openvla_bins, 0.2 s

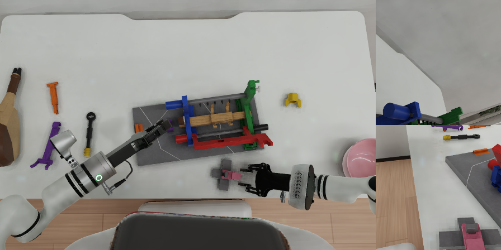R 162 149 817, -76 1 65, 17 -97 20, 33. L -59 3 648, 77 -54 32, 39 1 -92, 30. Camera 861, -2 -22 -98

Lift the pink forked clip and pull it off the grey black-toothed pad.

125 128 130 128 128 128 147 128 128 128 128 128 128 125
